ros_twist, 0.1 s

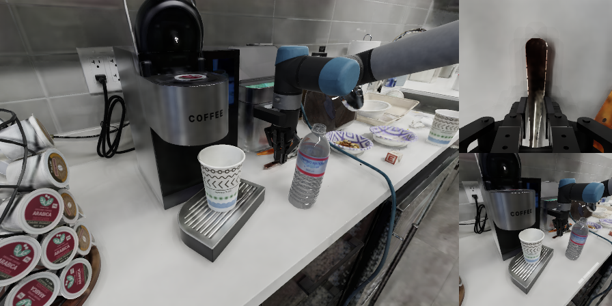R 730 170 26, -2 -1 -100, 100 5 -2, 14. Camera 333 630 357, 72 -50 -48, -56 -83 1

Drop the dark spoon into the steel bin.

twist: {linear: {x: 0.002, y: 0.000, z: 0.017}, angular: {x: 0.00, y: 0.00, z: 0.00}}
gripper: {position: 0.000}
